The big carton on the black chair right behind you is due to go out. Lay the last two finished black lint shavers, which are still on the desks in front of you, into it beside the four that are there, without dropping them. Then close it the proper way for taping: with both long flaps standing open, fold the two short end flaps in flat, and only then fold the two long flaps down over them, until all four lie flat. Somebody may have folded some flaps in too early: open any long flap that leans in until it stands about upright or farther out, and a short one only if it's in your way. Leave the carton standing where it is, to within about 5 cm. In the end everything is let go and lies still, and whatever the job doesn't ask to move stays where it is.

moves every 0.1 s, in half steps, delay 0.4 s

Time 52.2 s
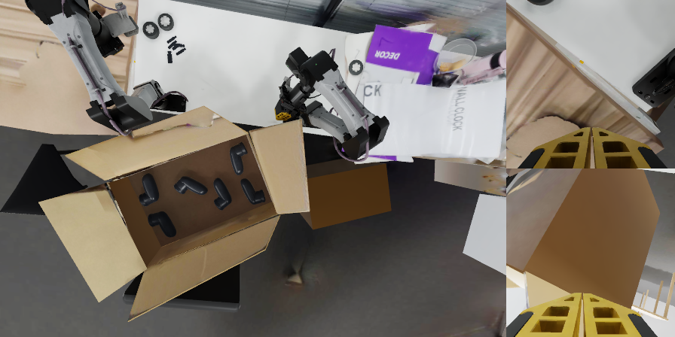C599 R528695265449562441586537466000 L396686320491600504556508417000

R499498488490502501500 L495522494490500497500
R499500490492502501500 L495522494490500497500
R499500490492500501500 L495522494490500497500
R499500490492500501500 L497520494490502497500
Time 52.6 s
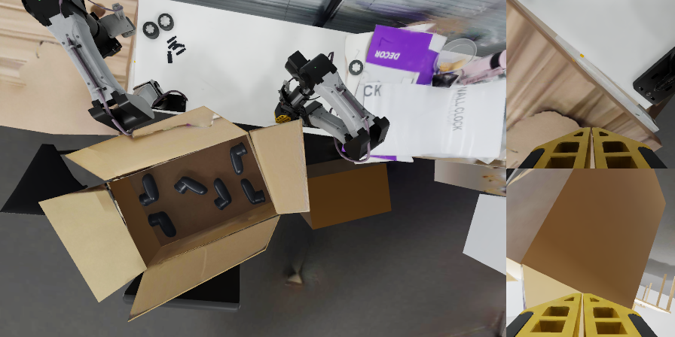C599 R527695263448559438585538464000 L394687320490599503558508419000

R499498492 L498516496492502499500
R499498494 L498508498
L498504500
hold
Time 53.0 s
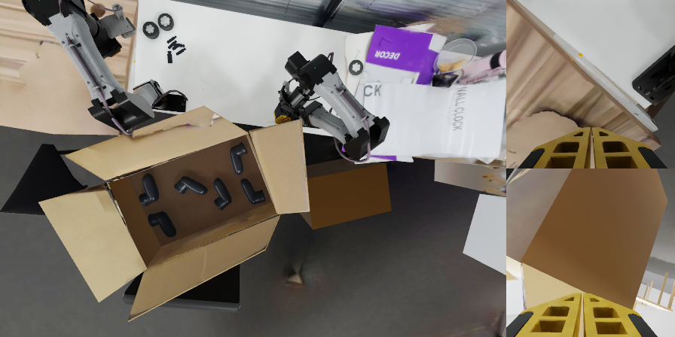C599 R527695262447558437585537463000 L393688319491600501558506419000

hold
hold
hold
R499494478491498505500 L476504485498488502500
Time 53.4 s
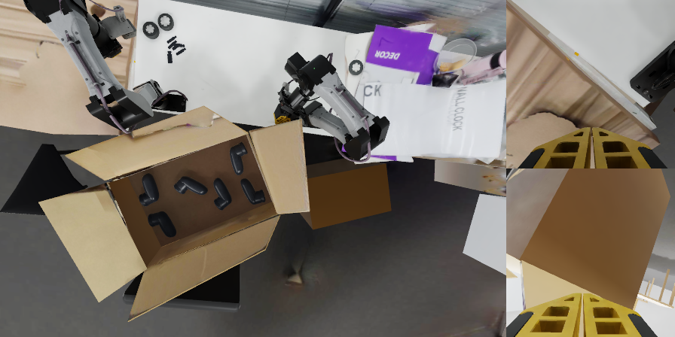C599 R527694262447556436585537462000 L393689319491600499558504418000

R497486456479496512500 L450508469497478506500
R495478454476494515500 L434510455495472509500
R490470465478496517500 L434508447495474511500
R485468474482496518500 L435506445493476511500
R482468482486494520500 L439502441493476513500
R479466488490492519500 L442502436493476513500
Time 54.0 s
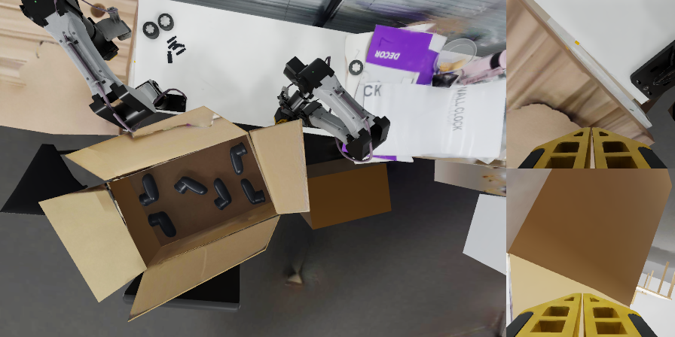C599 R527694257448551432585537462000 L388690316490599497566504425000

R475466495494492519500 L444502434493476513500
R472462499500490520500 L448500432491476513500
R470454501504488522500 L450498429489476511500
R468448502507488523500 L454500429489476511500
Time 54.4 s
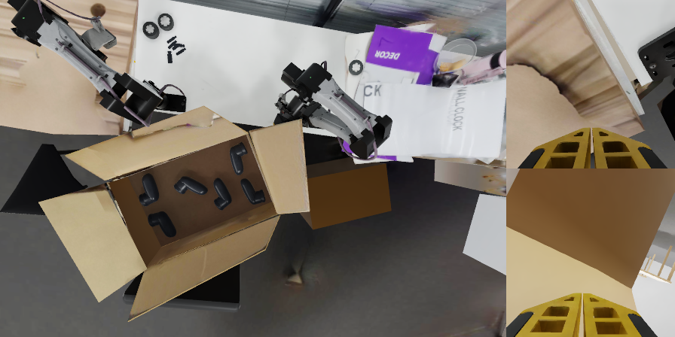C599 R526690252447540425584540462000 L377692307485599492578507438000

R466448500511488525500 L453502427487476510500
R464450498513488525500 L457504424485474510500
R466450498511488523500 L460504428485476508500
R461448494513486523500 L463504426485474508500
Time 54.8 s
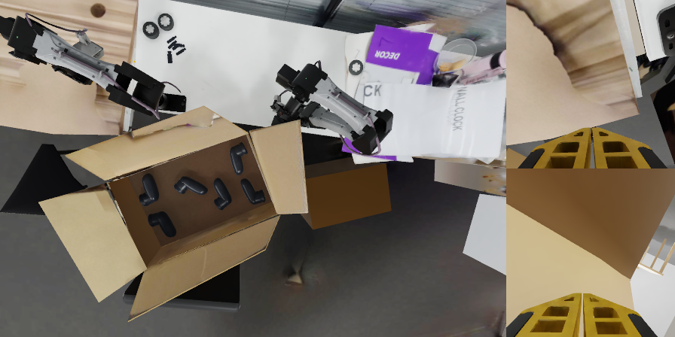C599 R524686250451535420584544468000 L367692296480597486587511453000

R455448493519484526500 L463504424485472508500
R451450492523484526500 L465504420483470508500
R451456492525484521500 L466506417481470508500
R453466495526488517500 L470506417481470508500
